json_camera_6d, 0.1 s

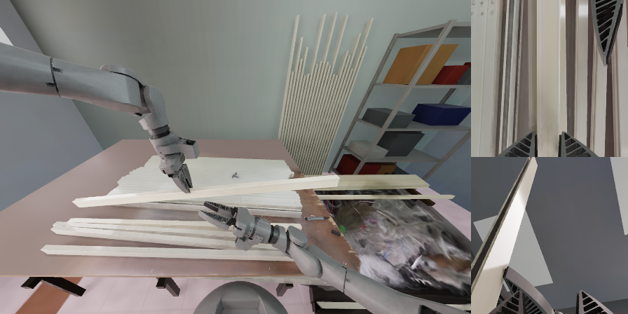R -109 188 478, -94 -35 2, -11 25 -96, 43. L -192 128 537, 15 83 53, -4 54 -84, 17. Base. Camera 652, 0 -84 -54
{"right": {"position": [-0.109, 0.188, 0.478], "rotation": [-0.335, 0.901, 0.275, -0.112, 0.252, -0.961], "gripper": 0.043}, "left": {"position": [-0.192, 0.128, 0.537], "rotation": [0.988, -0.106, -0.113, -0.037, 0.545, -0.838], "gripper": 0.017}, "base": [0.000, 0.000, 0.000]}

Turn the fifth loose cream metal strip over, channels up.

{"right": {"position": [-0.112, 0.187, 0.477], "rotation": [-0.327, 0.889, 0.320, -0.104, 0.303, -0.947], "gripper": 0.044}, "left": {"position": [-0.189, 0.121, 0.530], "rotation": [0.986, -0.115, -0.117, -0.036, 0.544, -0.838], "gripper": 0.000}, "base": [0.000, 0.000, 0.000]}
